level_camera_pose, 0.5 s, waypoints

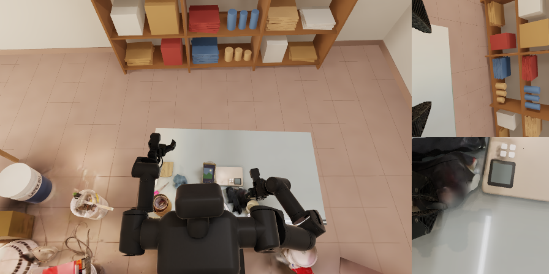R 248 1495 353, -10 99 7, 99 9 13, 11. L -268 1328 680, 12 56 82, 99 -1 -14, 95. Camera 1516, -1 89 46, 100 2 0
R562874338490599507599509513011 L433832420512556582599499486095

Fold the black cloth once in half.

R562874338490599506599509513000
